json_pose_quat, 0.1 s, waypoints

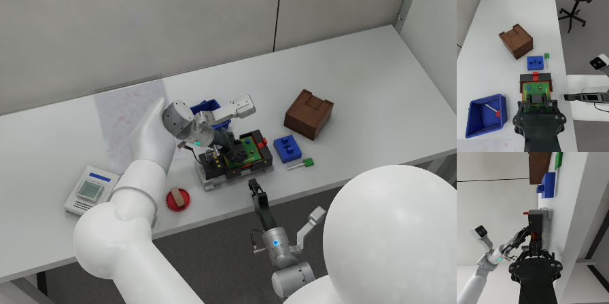R 455 14 58, 100 4 0, 0 0 -100, 11. L 555 22 86, 4 -64 -77, -100 -6 0, 35. Camera -76 235 1119, 51 -15 -84, -28 -96 0
{"right": {"position": [0.455, 0.014, 0.058], "rotation": [0.510, -0.507, 0.491, -0.492], "gripper": 0.011}, "left": {"position": [0.555, 0.022, 0.086], "rotation": [0.233, 0.686, -0.643, 0.249], "gripper": 0.035}}

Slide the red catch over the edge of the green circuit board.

{"right": {"rotation": [0.512, -0.513, 0.487, -0.488]}, "left": {"rotation": [0.232, 0.687, -0.641, 0.252], "gripper": 0.040}}
